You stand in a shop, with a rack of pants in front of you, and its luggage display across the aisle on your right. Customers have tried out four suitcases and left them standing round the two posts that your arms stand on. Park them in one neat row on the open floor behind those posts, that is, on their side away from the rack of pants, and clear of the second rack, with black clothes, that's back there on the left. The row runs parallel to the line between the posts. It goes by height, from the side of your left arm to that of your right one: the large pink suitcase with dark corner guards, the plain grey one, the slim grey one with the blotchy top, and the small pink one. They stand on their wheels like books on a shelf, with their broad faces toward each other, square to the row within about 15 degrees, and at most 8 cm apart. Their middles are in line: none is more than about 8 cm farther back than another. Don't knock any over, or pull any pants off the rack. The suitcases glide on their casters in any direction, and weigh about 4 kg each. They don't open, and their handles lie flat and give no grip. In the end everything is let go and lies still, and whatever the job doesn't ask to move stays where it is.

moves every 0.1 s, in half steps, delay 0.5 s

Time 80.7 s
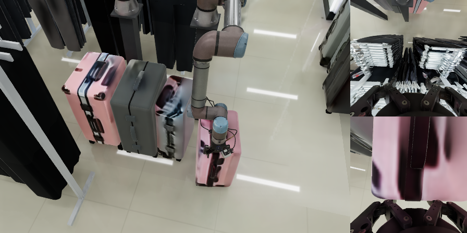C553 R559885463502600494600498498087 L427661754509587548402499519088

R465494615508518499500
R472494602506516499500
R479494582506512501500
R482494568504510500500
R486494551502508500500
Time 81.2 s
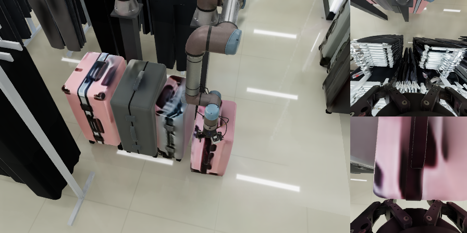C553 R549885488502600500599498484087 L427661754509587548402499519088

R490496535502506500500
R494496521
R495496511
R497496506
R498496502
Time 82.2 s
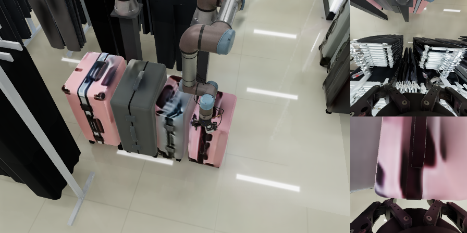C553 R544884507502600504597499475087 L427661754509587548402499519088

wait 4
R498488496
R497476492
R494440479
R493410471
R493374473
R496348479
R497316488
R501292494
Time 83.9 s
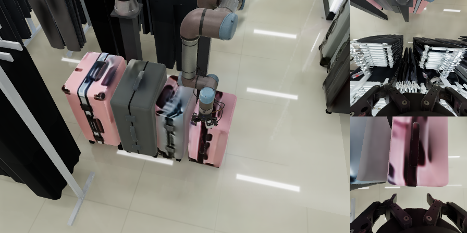C553 R543863503502600504597499475087 L427661754509587548402499519088

R504258504506476499500
R502268504508462499500
R502276504510450499500
R502318502514432502500
R500358500518418502500
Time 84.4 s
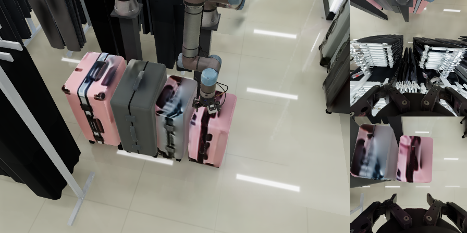C553 R542828502502600505598499478087 L427661754509587548402499519088

R498406498520400504500
R498440496523386507500
R497458494523376511500
R497468492525372513500
R497468492520380514500
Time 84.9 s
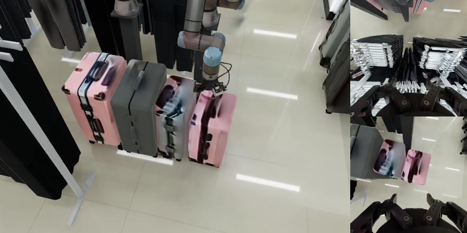C553 R542794502501600509600499499087 L427661754509587548402499519088

R497470492518390516500
R497474494513414514500
R499478494509434511500
R499484494505458507500
R500492498504474504500
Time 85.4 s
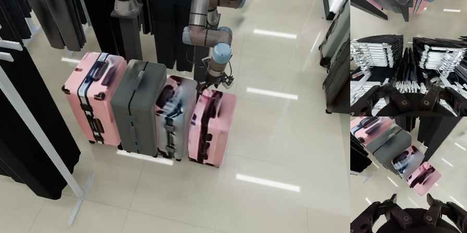C553 R542784501488598517584500555087 L427661754509587548402499519088

R502496500502486502500
R502498500502494502500
hold
hold
hold
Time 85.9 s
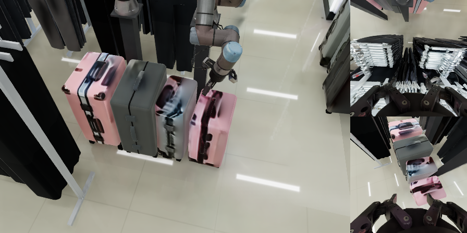C553 R541781500475595516553500585087 L427661754509587548402499519088

hold
hold
hold
hold
hold
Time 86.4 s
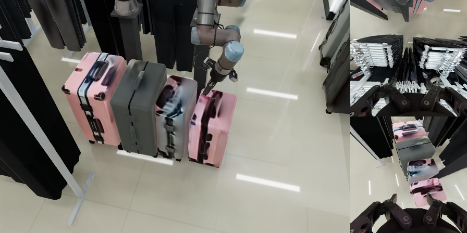C553 R541780500473595515550500587087 L427661754509587548402499519088

hold
hold
hold
hold
hold
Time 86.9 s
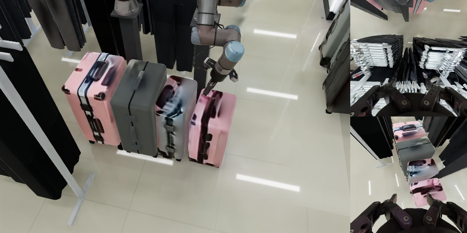C553 R542780500473595515550500587087 L427661754509587548402499519088

hold
hold
hold
hold
hold
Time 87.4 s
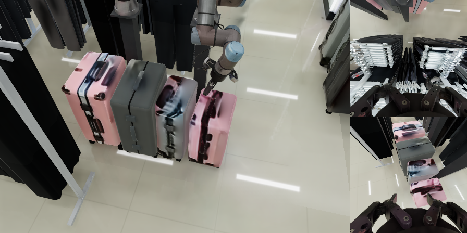C553 R542780500473595515550500587087 L427661754509587548402499519088

done
